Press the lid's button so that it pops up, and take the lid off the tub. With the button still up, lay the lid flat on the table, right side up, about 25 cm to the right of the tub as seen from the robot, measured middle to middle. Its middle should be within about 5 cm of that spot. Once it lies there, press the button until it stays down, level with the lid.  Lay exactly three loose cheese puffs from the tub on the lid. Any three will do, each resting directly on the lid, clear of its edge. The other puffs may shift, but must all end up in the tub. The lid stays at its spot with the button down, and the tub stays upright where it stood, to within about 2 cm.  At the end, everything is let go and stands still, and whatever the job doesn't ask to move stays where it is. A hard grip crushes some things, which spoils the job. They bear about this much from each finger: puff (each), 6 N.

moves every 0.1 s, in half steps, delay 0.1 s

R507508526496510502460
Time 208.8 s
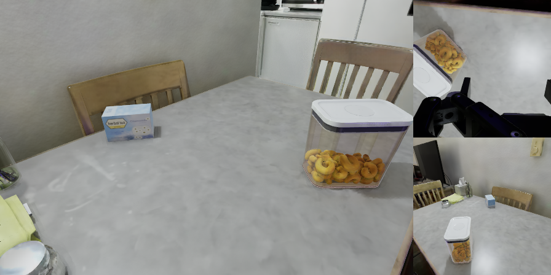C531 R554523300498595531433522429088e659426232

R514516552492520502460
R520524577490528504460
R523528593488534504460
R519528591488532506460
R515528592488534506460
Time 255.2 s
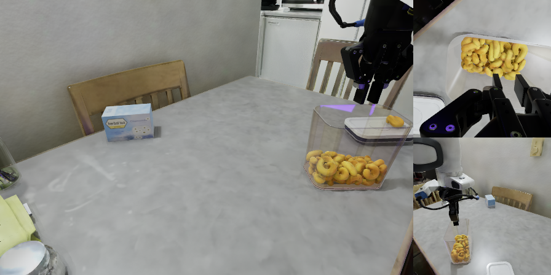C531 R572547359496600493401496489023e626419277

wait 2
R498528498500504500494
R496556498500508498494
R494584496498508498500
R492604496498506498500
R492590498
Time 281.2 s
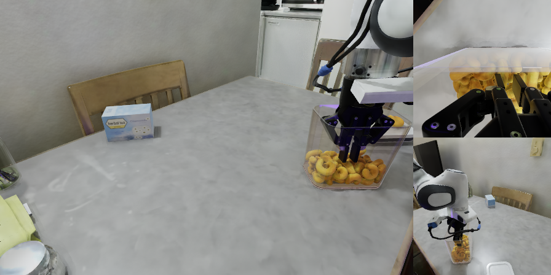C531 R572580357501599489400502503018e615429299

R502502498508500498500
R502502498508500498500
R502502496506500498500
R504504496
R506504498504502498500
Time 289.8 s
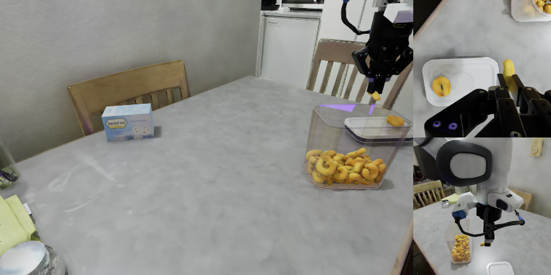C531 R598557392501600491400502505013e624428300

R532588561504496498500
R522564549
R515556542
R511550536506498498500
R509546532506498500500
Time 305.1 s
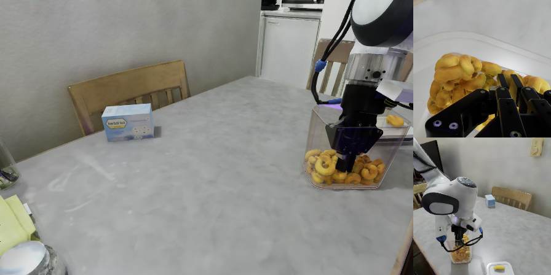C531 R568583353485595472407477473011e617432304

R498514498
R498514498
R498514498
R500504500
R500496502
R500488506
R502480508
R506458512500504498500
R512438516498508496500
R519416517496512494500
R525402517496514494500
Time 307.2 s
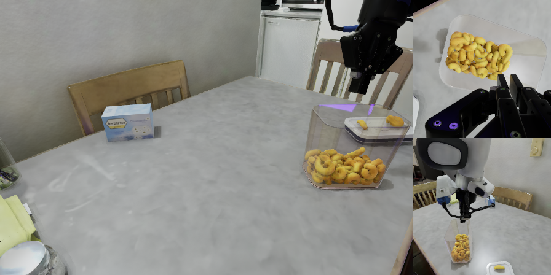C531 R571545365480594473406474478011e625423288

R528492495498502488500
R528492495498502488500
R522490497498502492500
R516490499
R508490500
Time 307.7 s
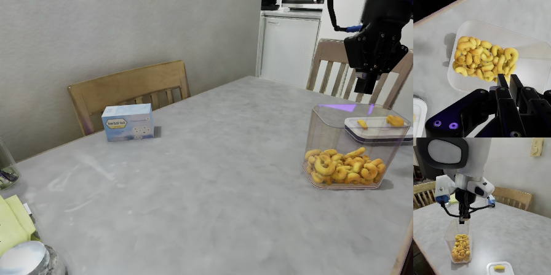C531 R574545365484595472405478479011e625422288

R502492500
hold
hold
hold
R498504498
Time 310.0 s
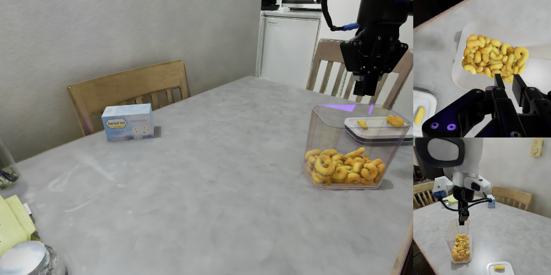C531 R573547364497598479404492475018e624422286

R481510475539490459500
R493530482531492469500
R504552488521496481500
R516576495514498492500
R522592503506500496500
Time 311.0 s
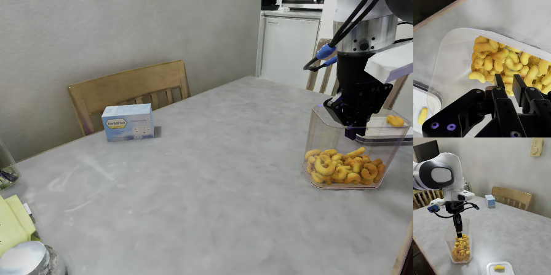C531 R573567359520598499407519470018e618425292

R508542506
R508534508
R508532508
R508530508
R508528506
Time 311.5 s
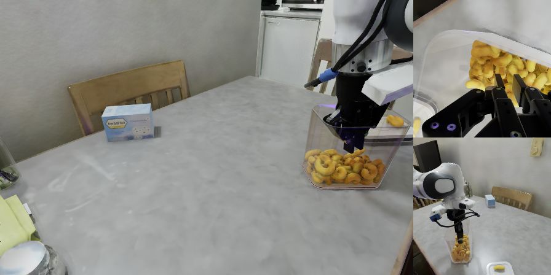C531 R574575359520598499407519470018e616428296

R506524506
R506522506
R506522506
R506520506
R506514506
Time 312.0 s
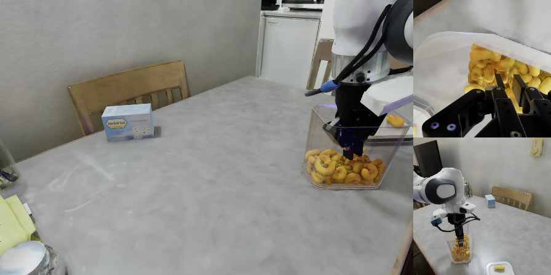C531 R575579359520598499407519470018e615430299

R504508506
R502504506
R502502506
R502500506
R502502504
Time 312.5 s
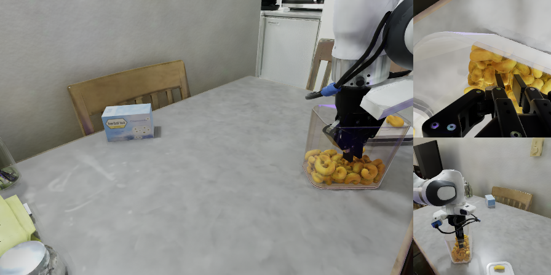C531 R576580360520598499406519470018e615430300

hold
hold
hold
hold
hold
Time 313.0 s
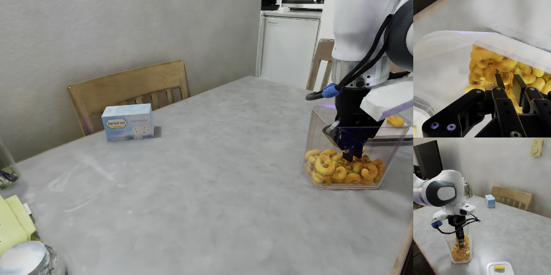C531 R576581360521598500407520470018e614430300

hold
R502502502
R502506504
R502510504
R502514504
R502512502
R500510500
R500504500
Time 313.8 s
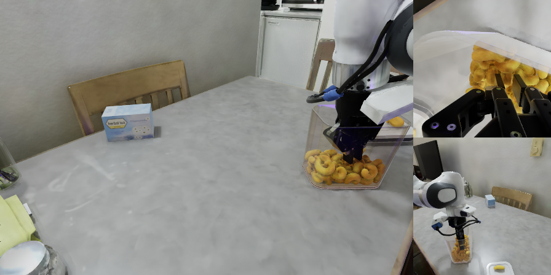C531 R576582360521598500407520470018e614431301

hold
R498500502502500500495
R498500502502500500495
hold
hold
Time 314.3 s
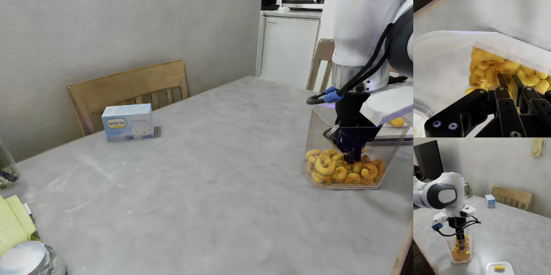C531 R576583360521598501407520470013e614431301

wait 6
R502504500
R502510500
R504514500
R504518498
R502514498
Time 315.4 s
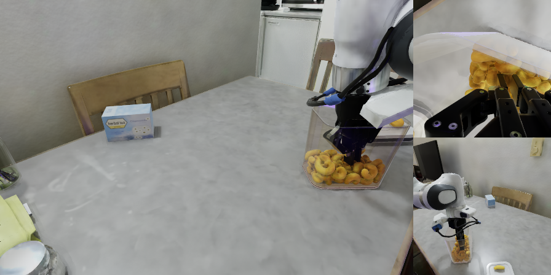C531 R577583361521598501407520470013e614432301

R502512498
R502512498
R502512498
R502512498
R502512498
R502512498
R502512498
R498502498
R496494500
R494484502
R492476502
R490462502
R486450502
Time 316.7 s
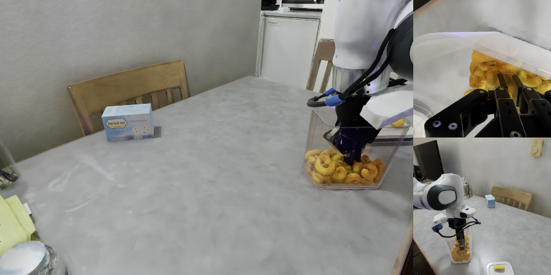C531 R577584361521598502407520470013e614431301

R484426497
R486408488
R482386487
R480370485
R478358487494498500500
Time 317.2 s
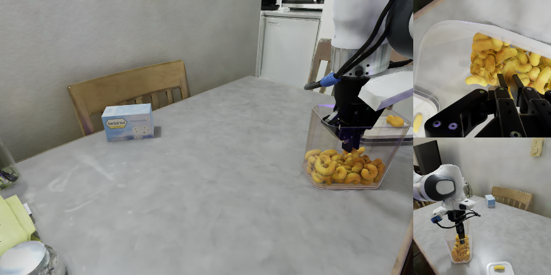C531 R574574362521598503406521472013e616428296

R476354487494498500500
R476352487494498500500
R474354485492498502500
R479392483492498502500
R485430482492498502500
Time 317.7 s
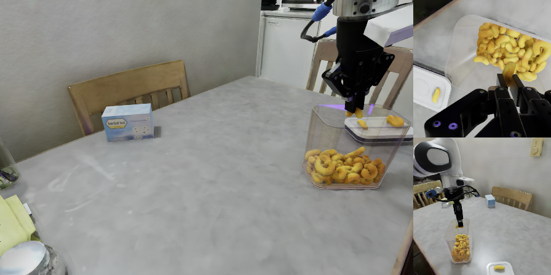C531 R570551362521598504406521472013e621422284

R493466480492498502500
R495484480490498500500
R495488480490496500500
R495488480490496500500
R494488486492498502500
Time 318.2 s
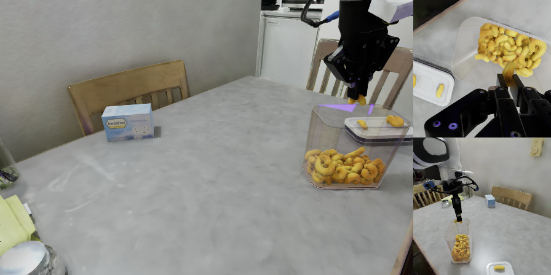C531 R569546361521598503406521472013e622421281

R496488492
R500490498
R502492502
R504496502
hold
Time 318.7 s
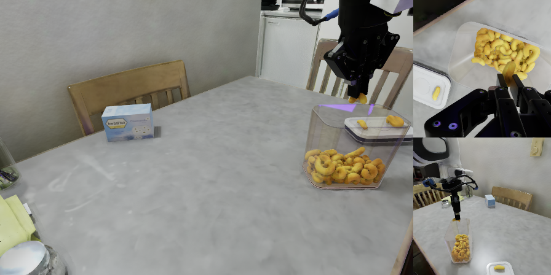C531 R568544360520598500406519470013e622421280

hold
hold
hold
hold
R521502519
R543502541
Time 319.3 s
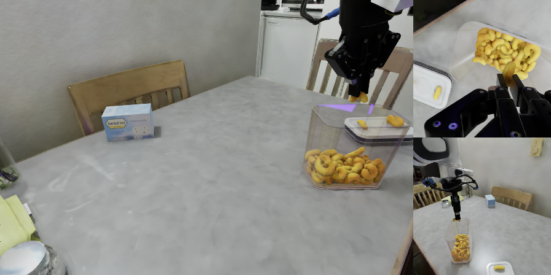C531 R568544360520598500406519471013e622421280

R543502541
R554502554
R556502562
R560502572
R546504561
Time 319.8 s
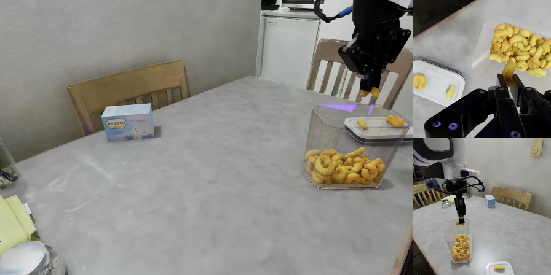C531 R578543367520598499406519471013e624421281

R546512567
R548518571
R555524580
R544524571
R546534573504496498500
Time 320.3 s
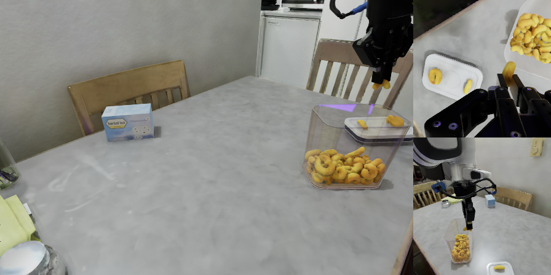C531 R588543376519598498406518472013e625421284

R548544575504496496500
R555554580506496496500
R544546569506496496500
R542556567506496496500
R540564567504496496500
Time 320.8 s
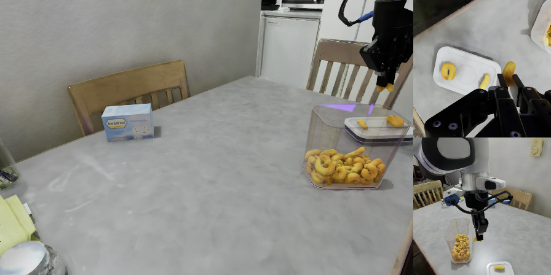C531 R598549385518598498406517472013e626424291

R544574571504496496500
R538562561504496496500
R540568563506494496500
R542570565506494496500
R544576569506494496500
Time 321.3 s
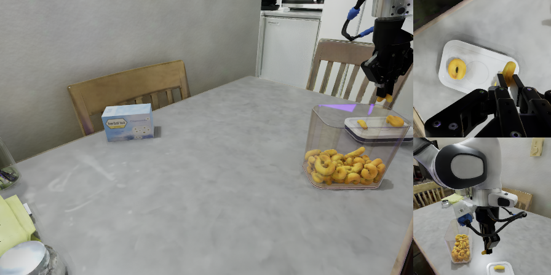C531 R605558392518598498405517472013e625428300

R538564559504496496500
R534566555504496496500
R528562549504496496500
R523558545506494494500
R521554541506494494500
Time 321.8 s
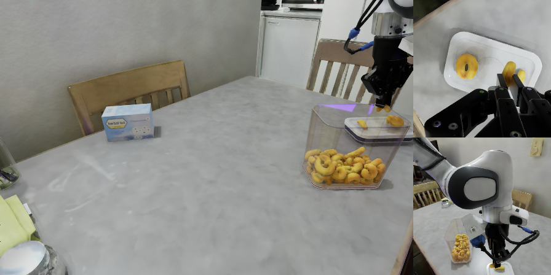C531 R611568398518598498405517472013e625433308

R515540536506494494500
R511536530506496496500
R509534526506496496500
R509534524506496496500
R511536522504496496500
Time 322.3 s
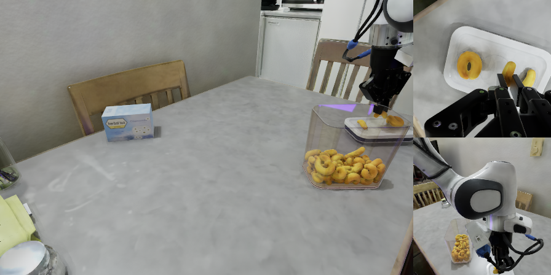C531 R612573401518598498405517472013e625436312

R511536522504496496500
R511536522506496496500
R509532522506494496500
R507526522506494496500
R507520520506494494500
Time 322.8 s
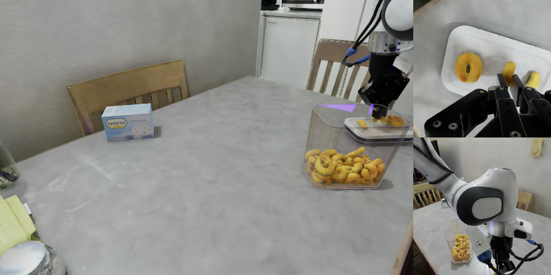C531 R613577401518598498405517472013e625437314

R507516520506496494500
R507514520506496494500
R507514518506496496500
R505514516504498496500
R500512510
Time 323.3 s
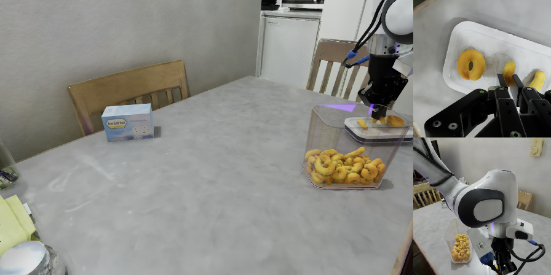C531 R614578402519598500406518470013e624438315

R498506506
R496502502
hold
hold
R502496498
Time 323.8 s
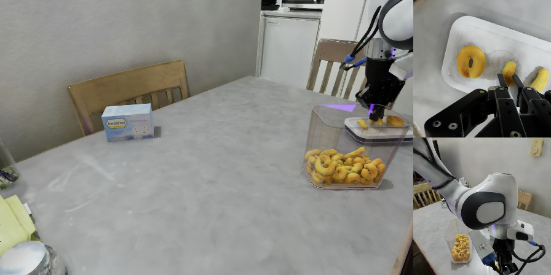C531 R614580404520598501407520470013e624440316

R502498498
R502498498
R500498498
R500498496
R500498496
R500498496
R500498496
R500498496
R500498496
R500498496
R500498496
R500498496
R500498496
R500498496500500500507
R500498496500500500507
R500498496500500500505
hold
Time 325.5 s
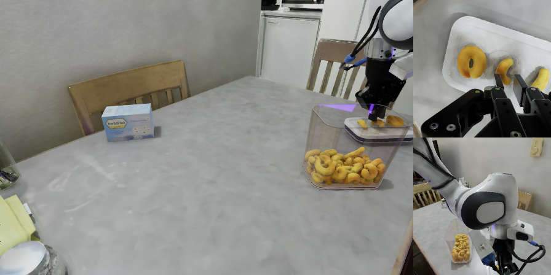C531 R614580404520598501406520471020e624440316

hold
hold
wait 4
R500474502
R500448502
R500412500500500500540
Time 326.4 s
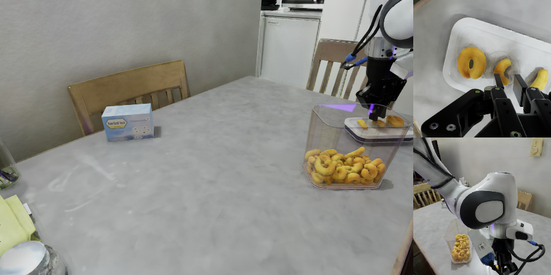C531 R614578404520598501406520471020e624438315

R502386496498500500540
R502362492496500500536
R500348490496498502528
R498390490496498504519
R498434490494498506510
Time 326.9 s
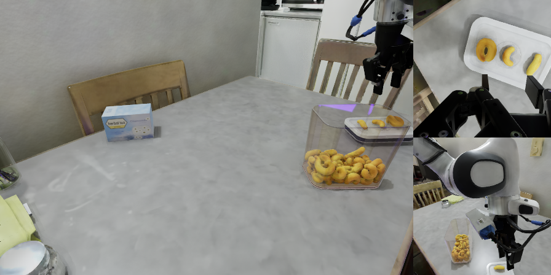C531 R614557405522597503407522472053e626431306

R498480490494498506500
R498506490492498504500
R498514492492498504500
R496512496494498504500
R496508500494498504500
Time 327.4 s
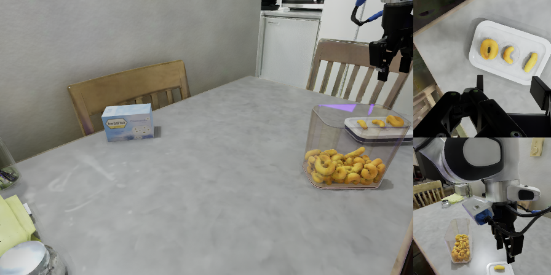C531 R614551403522598502407522471060e627428301

R498506504
R498504506
R498500508
R496498508
R496498508
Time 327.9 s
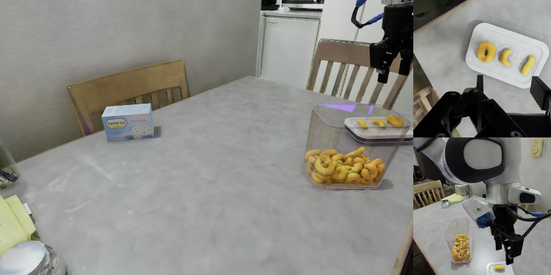C531 R614552403520598500407519470060e627429302

R498498506
hold
hold
hold
hold
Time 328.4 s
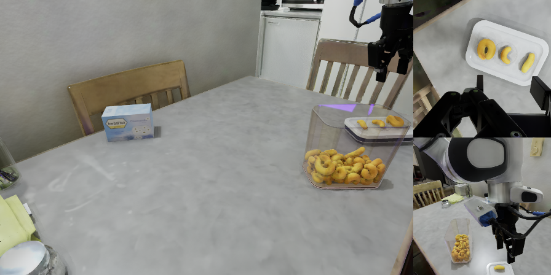C531 R614552404520598500407520470060e627429303

hold
hold
hold
hold
hold
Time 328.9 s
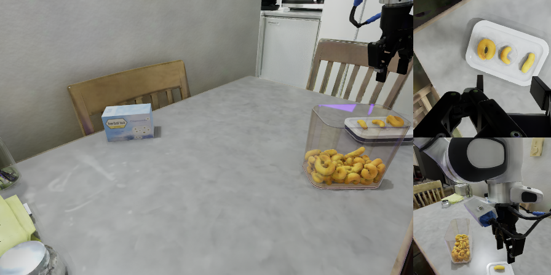C531 R614552404520598500407520470060e627429303

hold
hold
hold
hold
hold
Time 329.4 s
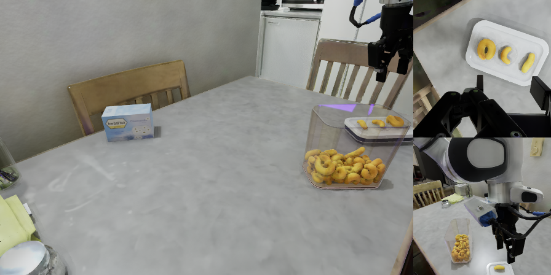C531 R614552404520598500407520470060e627429303

done
